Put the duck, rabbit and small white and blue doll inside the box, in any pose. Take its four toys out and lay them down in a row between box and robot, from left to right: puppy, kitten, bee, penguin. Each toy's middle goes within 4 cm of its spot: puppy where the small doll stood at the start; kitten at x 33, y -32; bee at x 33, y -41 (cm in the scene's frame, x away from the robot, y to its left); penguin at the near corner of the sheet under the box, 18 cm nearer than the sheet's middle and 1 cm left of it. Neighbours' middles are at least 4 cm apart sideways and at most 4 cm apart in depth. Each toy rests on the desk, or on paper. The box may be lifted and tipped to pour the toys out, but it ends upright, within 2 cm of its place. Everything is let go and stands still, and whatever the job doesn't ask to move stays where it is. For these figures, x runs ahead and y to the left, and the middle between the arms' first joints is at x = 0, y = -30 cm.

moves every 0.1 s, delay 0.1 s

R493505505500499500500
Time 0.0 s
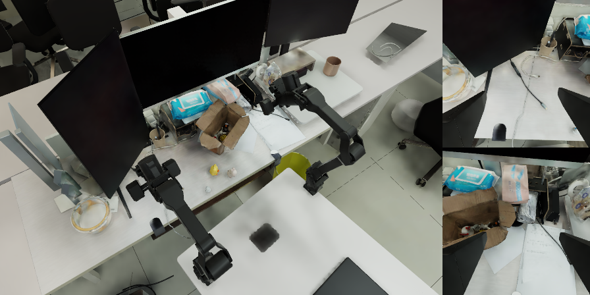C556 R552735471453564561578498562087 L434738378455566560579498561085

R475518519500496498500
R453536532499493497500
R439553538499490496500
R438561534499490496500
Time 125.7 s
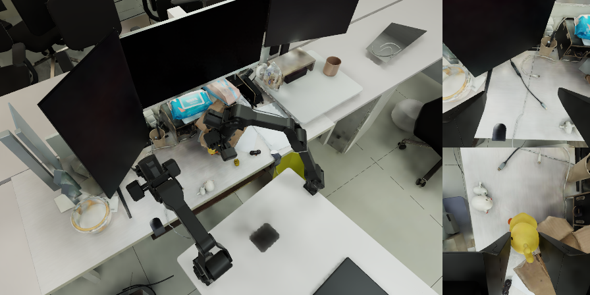C556 R493757422464593510459474588029 L434739378455566560579498561085

R504496513497505502500
R504495514497506502500
R504495514497506502500
R503496510498504502500
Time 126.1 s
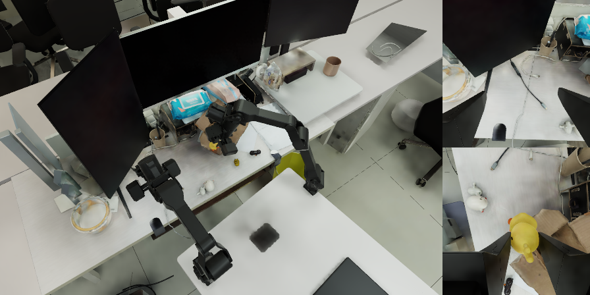C556 R495756427462592510465476591029 L434739378455566560579498561085

R502498510498504502500
R502501511498504501500
R502502514497505501500
R502502515497505501500
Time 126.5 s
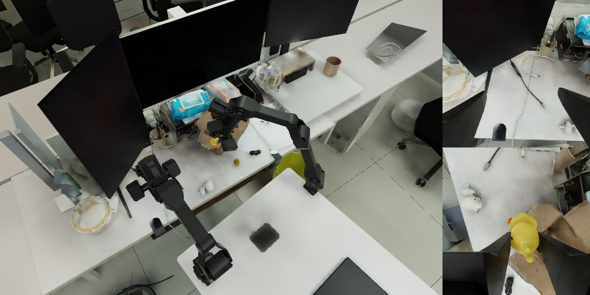C556 R496755432461592510472478593029 L434739378455566560579498561085

R502501514497506502500
R502502514498506502500
R502502511498504501500
R502503511497504501500
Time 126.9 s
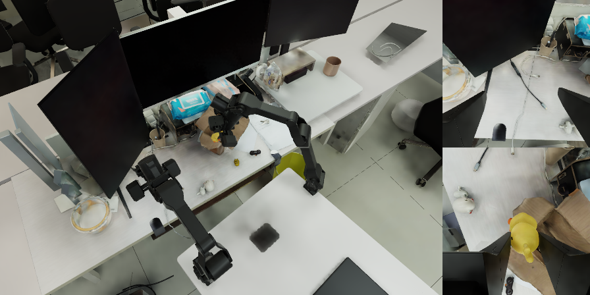C556 R497756438460591510480481596029 L434739378455566560579498561085

R500504512497505501500
R500507513497506501500
R501507514497505501500
R501506514497505501500
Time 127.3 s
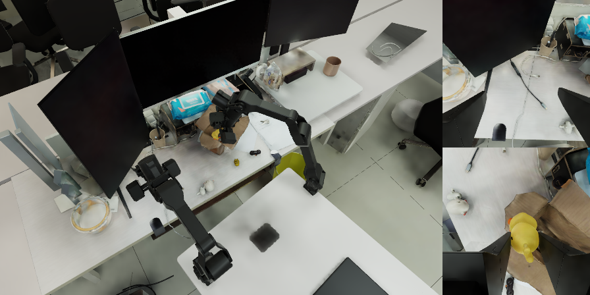C556 R497759443459591509487485598029 L434739378455566560579498561085

R501506513497505501500
R500505510498504501500
R499507509497504500500
R499509510497505500500
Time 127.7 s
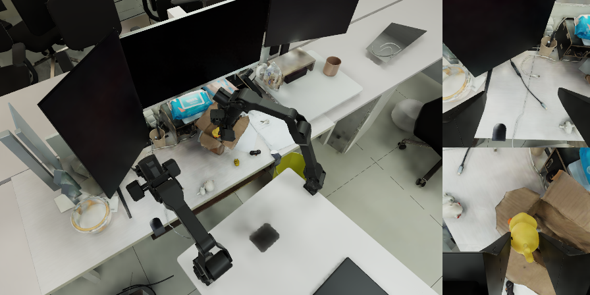C556 R498761447459591508493488599029 L434739378455566560579498561085

R499509511496506500500
R500509511496506500500
R499509511497505501500
R499509511497505501500
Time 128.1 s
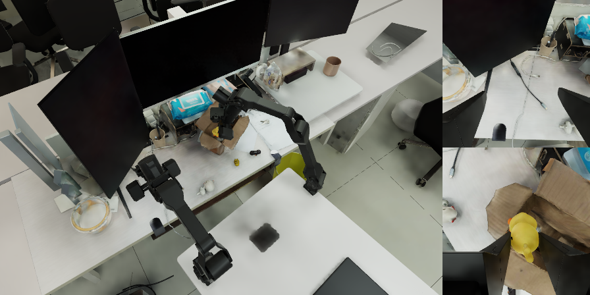C556 R498765452459591507502493600029 L434739378455566560579498561085

R499507508497504500500
R499507507497504500500
R498508507497504500500
R498513508496505500500
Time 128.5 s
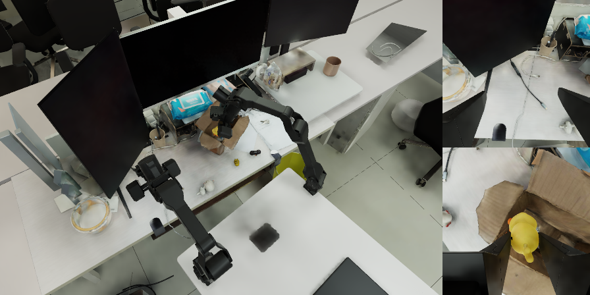C556 R497768456460591506507497600029 L434739378455566560579498561085

R498512509497506500500
R498511509497506500500
R498511509496506500500
R499507506497503500500
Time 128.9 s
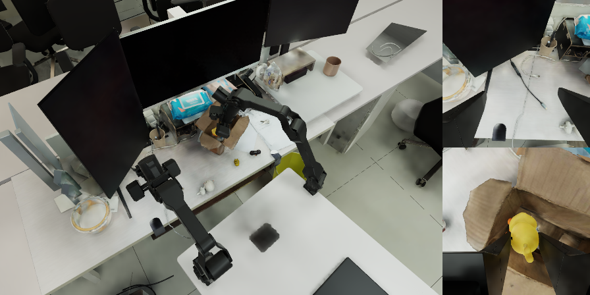C556 R497773459460592504516502599029 L434739378455566560579498561085

R499507504498503500500
R498510505497505500500
R498514506496506500500
R498514507496506500500
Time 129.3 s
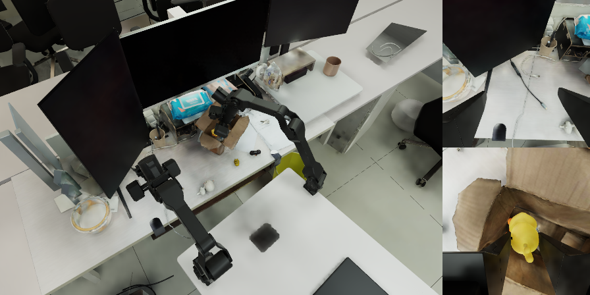C556 R496776461461592503521505598029 L434739378455566560579498561085

R497513505497505500500
R497512506497505499500
R498513504497505499500
R498513504497505500500
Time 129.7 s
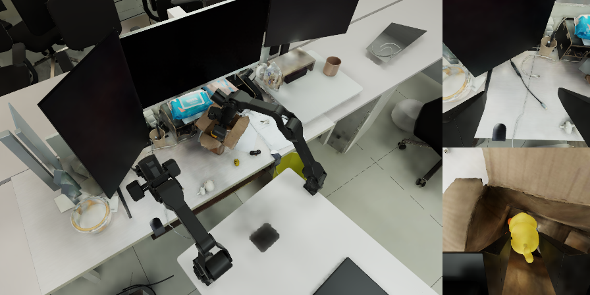C556 R495782463462592502529510595029 L434739378455566560579498561085

R497514503496505499500
R498515504496505499500
R498512504497504499500
R498513501498502498500
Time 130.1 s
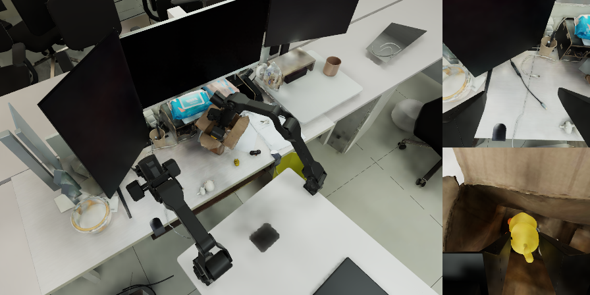C556 R495787465463593500535513593029 L434739378455566560579498561085

R497513501499501498500
R498511501499500498500
R499507501
R499504500
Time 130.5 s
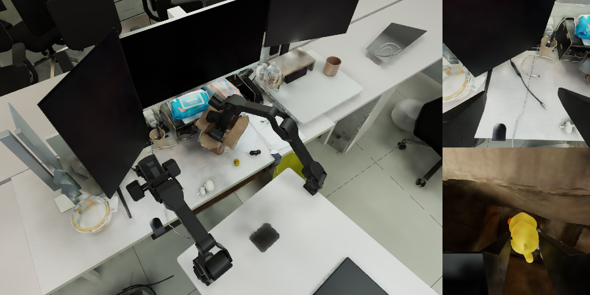C556 R494792465466594499536514592029 L434739378455566560579498561085

R499502500500500500520
R500501500500500500520
R500500500500500500512
hold
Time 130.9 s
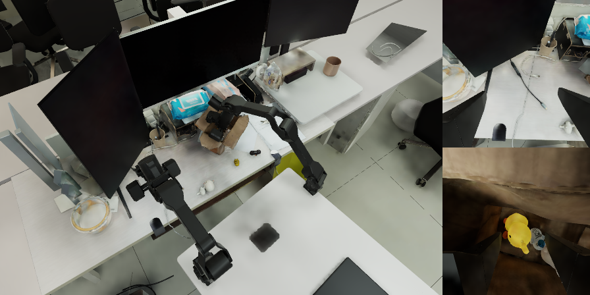C556 R494793465466594499536514592049 L434739378455566560579498561085

hold
hold
hold
R503484500
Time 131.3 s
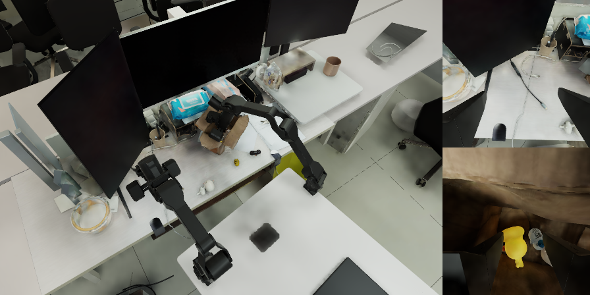C556 R494793465466594499536514592047 L434739378455566560579498561085

R506471501501499501500
R512457501503498502500
R517453503505496502500
R524452505505496502500
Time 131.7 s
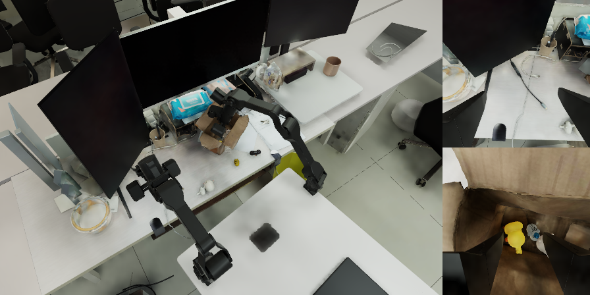C556 R497781466464593500535513593047 L434739378455566560579498561085

R528454506505496502500
R532458506505496502500
R534459506505496502500
R536462506505497502507
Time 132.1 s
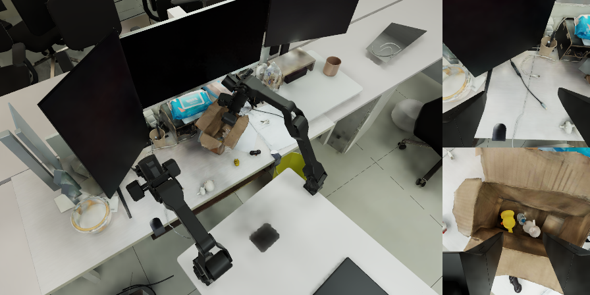C556 R508762468461592505529507595047 L434739378455566560579498561085

R538464507505497502507
R540466508504497502507
R542467508504497501500
R526480505
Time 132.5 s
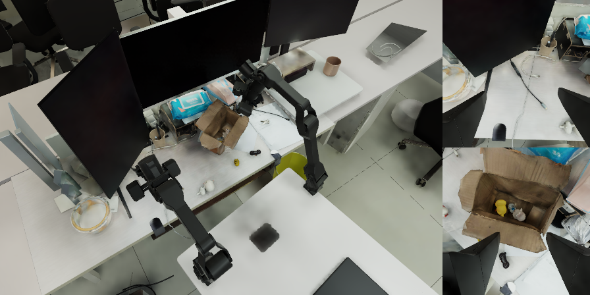C556 R524748471459591509525502597056 L434739378455566560579498561085

R508494502
R499501499
hold
hold
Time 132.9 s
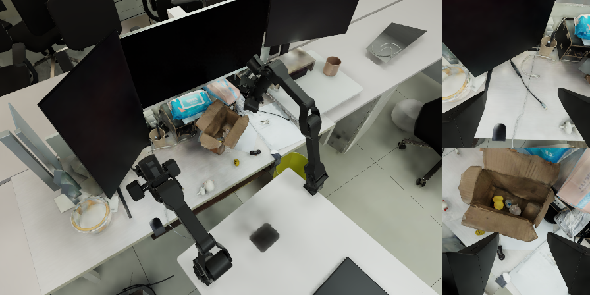C556 R528744472458590510523500597057 L434739378455566560579498561085

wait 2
R502507506500500499500
R510524522501499496500
R522548541501498491500
R536568553500497487500
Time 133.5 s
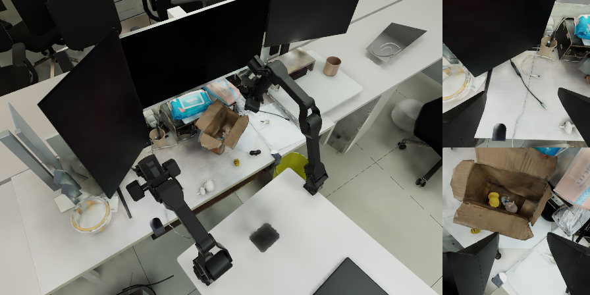C556 R531750477461592510523499597057 L434739378455566560579498561085

R548580554499496486500
R556582546498494486500
R558576535496494488500
R550561522496495491500
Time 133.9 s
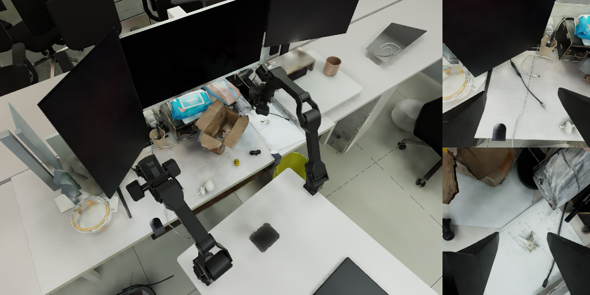C556 R551781496478597505516498599057 L434739378455566560579498561085

R533538511497497495500
R513516503
R502503501
hold
